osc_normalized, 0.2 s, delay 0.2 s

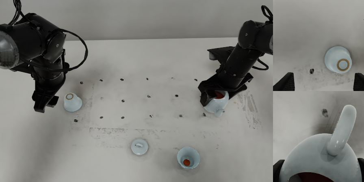R 392 -215 55, -8 18 -98, 34 -92 -20, 73. L 372 220 132, 15 21 -97, 98 -17 11, 63. Camera 9 5 636, 58 1 -81, -1 -100 -2

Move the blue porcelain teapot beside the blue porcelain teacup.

[0.009, 0.194, 0.000, 0.000, 0.006, -0.361, -0.10, 0.000, 0.000, 0.000, 0.000, 0.000, 0.000, -0.29]
